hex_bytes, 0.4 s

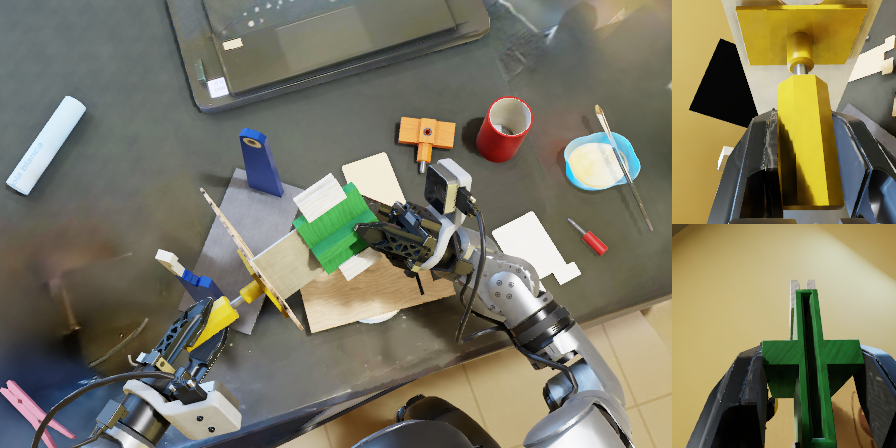R 18 719 235, -77 -63 8, -39 58 72, 44. L -121 745 139, 49 19 85, 41 81 -42, 26. Camera 979, 0 95 30, 100 0 0

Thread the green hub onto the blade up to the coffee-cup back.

78A802841800800800FFF800800800800800800FFF
